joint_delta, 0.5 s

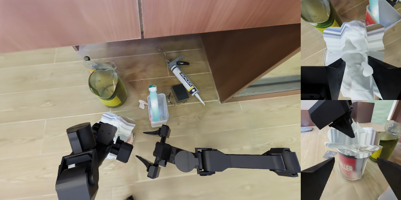R joints 61 51 36 -2 17 4, 204 33 256, 70 66 -28, 69 -72 0, 86. L joints -16 78 89 -73 10 33, 287 122 277, 40 -29 -87, -75 -65 -12, 39. Camera 164 14 828, 31 -16 -94, -47 -88 -1

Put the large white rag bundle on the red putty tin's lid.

R500500499500500499501 L537528518496515534461
